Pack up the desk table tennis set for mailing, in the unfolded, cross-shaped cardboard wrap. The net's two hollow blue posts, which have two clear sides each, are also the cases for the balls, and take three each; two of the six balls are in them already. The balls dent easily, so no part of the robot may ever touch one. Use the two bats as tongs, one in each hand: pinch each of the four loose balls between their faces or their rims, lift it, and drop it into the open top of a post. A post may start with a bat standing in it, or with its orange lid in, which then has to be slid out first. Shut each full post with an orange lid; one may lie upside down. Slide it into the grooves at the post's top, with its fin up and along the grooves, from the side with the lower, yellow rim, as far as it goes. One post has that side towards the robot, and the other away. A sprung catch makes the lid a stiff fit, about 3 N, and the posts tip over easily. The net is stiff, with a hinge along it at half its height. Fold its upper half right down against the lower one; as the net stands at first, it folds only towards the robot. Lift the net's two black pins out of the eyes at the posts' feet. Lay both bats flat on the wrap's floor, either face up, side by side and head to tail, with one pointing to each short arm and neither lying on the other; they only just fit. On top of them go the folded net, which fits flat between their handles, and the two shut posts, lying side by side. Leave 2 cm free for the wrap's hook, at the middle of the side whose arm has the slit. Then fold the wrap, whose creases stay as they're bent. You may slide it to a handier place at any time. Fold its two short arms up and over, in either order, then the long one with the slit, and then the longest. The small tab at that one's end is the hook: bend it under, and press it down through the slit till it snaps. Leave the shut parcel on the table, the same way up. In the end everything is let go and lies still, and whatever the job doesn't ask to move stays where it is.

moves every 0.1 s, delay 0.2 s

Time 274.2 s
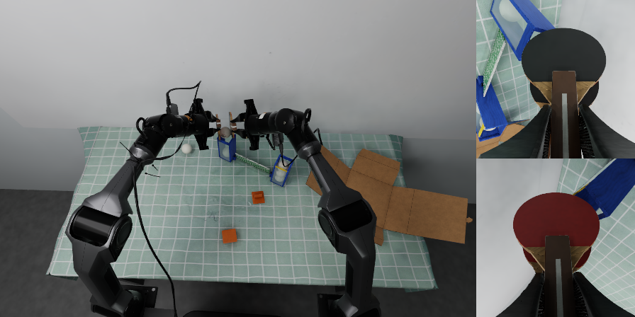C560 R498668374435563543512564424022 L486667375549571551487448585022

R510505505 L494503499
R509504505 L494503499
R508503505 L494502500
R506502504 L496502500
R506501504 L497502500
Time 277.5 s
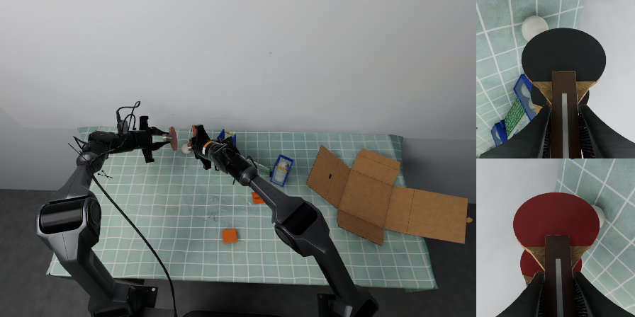C560 R463691373446558560515577438022 L442688376558565550487447584022

R490506498 L500509497498501496490
R490505498502500502490 L500509497498501496490
R491503498 L501508497498501496490
R493501498 L502506498499501496490
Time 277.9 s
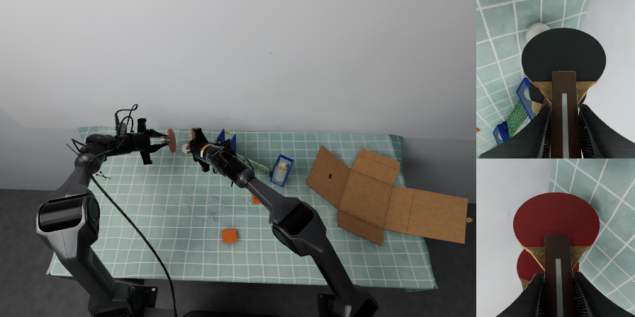C560 R461694373446559560515577438022 L440690376559564549487448584022

R495501497 L504504498499501496490
R496502497 L505503498499502496490
R496502497 L505502498498501497490
R496501497 L505502498498501497490
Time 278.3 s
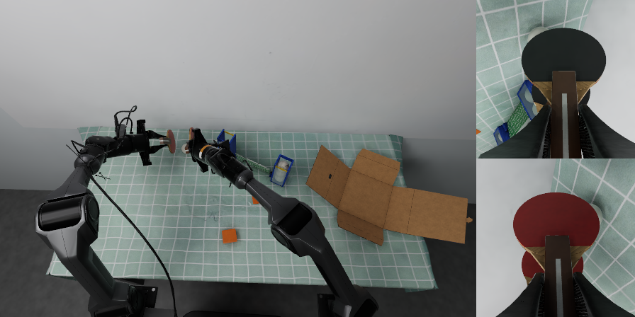C560 R460695373446557561514578439022 L439691376559564550486447584022

R496501498 L504501498498501497490
R497501499 L503501499
L502500499
hold
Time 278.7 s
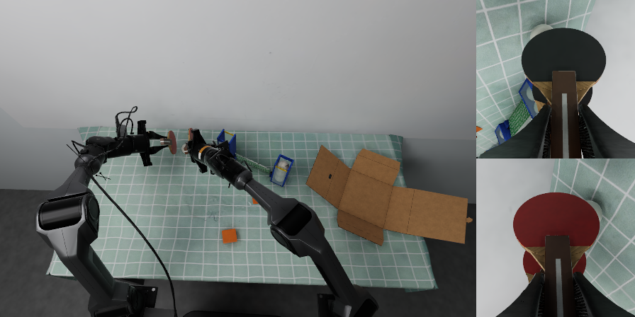C560 R460695372445557561514578439022 L440692375561563548486449585022

R500498500
R500497500
R500497501
R500498500
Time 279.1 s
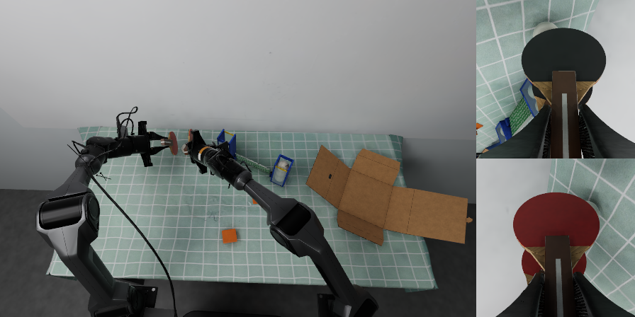C560 R459696372445557561514578439022 L441692375561563547486450585022

R500498500
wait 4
R500509500 L500509501
R500517500 L500517501
R500522500 L500523501
R501524499 L499525499
R501520499 L499520499
R499518499 L501516499
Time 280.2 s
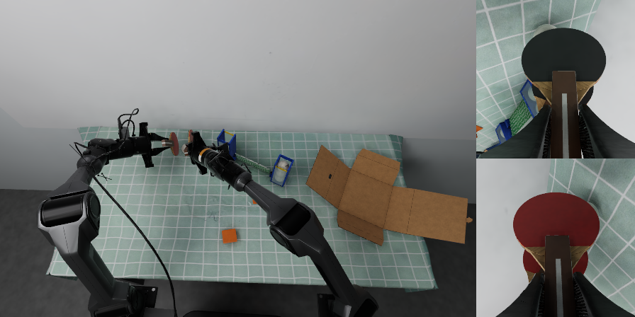C560 R459698373445556562513579440022 L441695375562562548486449585022

R496515499 L503513500
R495515499 L505513500
R494514499 L506513499
R496509499 L505512498
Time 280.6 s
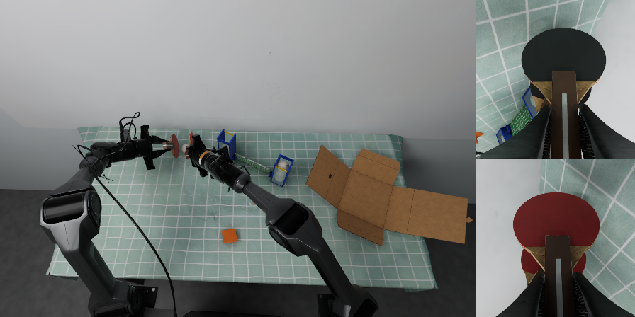C560 R459702372445556561513579440022 L441698376562562548485449585022

R495506499 L508509498
R493504499 L510507499
R493504500 L509506499
R496506499 L507506498
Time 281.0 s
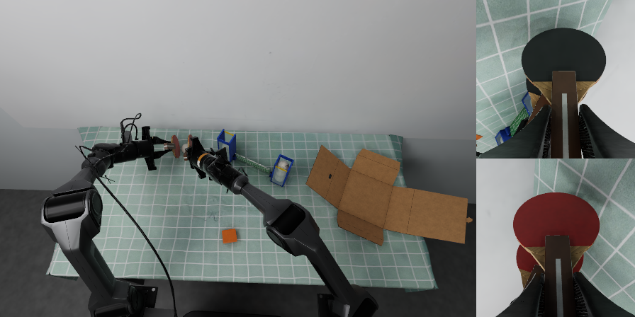C560 R457704372445556561513579440022 L441700376562562549484449585022

R500507499 L504506498
R501507498 L504506497
R501507498 L504506497
R501507498 L504506497
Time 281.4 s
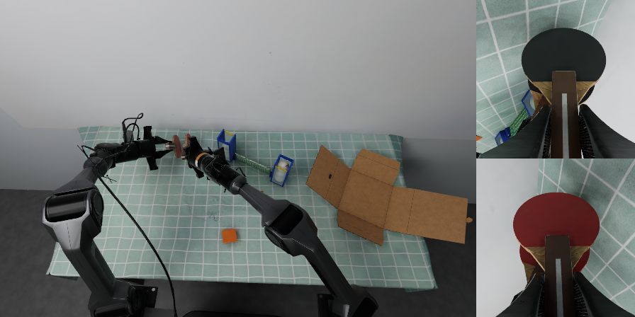C560 R456704372444555562513580441022 L442700376561562549485449584022

R501507499 L504505498
R500506499 L503503499
R500503499 L502502499
hold
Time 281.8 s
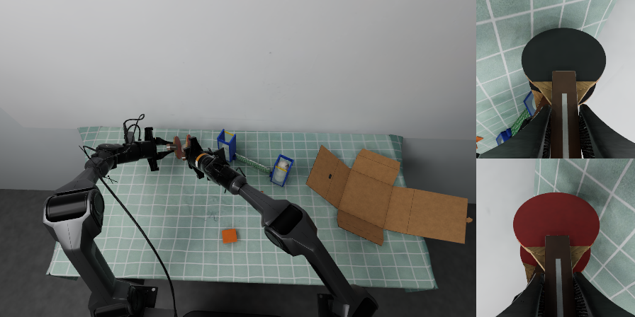C560 R456705372445557561514579440022 L443701376561563548485449585022

hold
hold
hold
R498499499 L501500500
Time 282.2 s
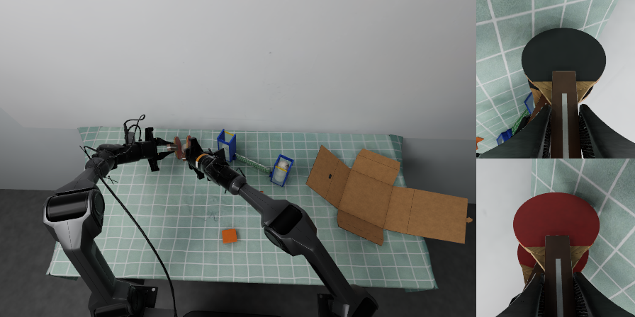C560 R456706372445557561514578439022 L443701376561563548485449585022

R497499500 L502499500
R497499500 L502499500
R498499499 L502500500
R498499499 L502499500
R498500499
R498500499
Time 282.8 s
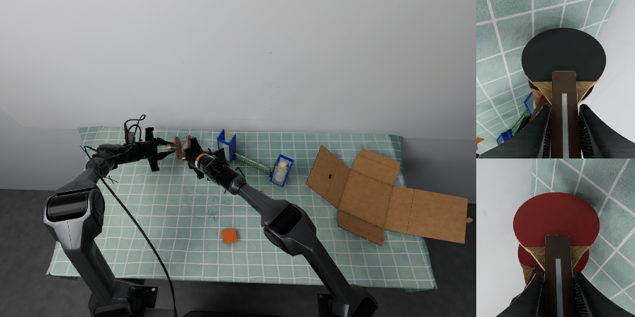C560 R456706372446557561514578439022 L443701376561563548485449585022

R498500499
R498499499
R498500499
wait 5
R499493499 L501494500
R499488499 L502488499
R500477499 L502477499500500501490
R500466499500499502490 L503466499
R502451499 L504452500502501503490
R503440499500500503490 L504443499502502503490
R506435499500500504490 L507438498502502502490
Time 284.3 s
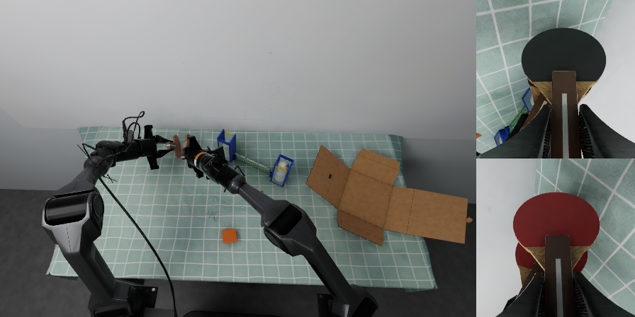C560 R456702372445558561515578439022 L443697376559565548484451586022

R508434498500500504490 L509438497501502502490
R516439497500500504490 L518443496
R524444496499500504490 L526447494500501502490
R534451495499500504490 L536455493500501502490
